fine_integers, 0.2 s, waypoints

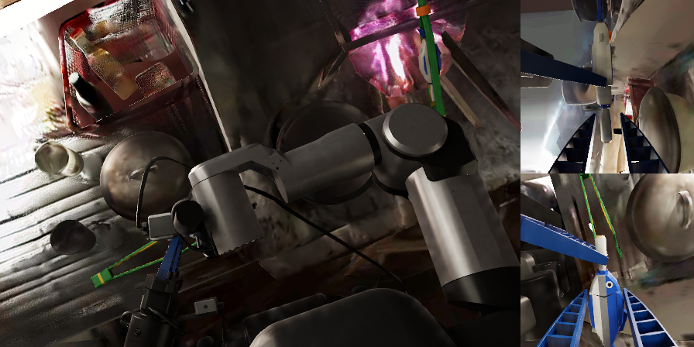R 288 87 124, 4 24 -97, 99 -16 0, 45. L 289 145 112, 85 -53 0, 0 0 -100, 30. Camera 183 9 1001, 19 -7 -98, -32 -95 0
28795,8651,12405,-22630,-19220,-2790,4526,28866,14512,11237,-8905,16043,-16112,3046

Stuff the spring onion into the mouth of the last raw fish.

28809,8647,12401,-22666,-19209,-2764,24,28968,14628,11400,-8904,16005,-16095,3262
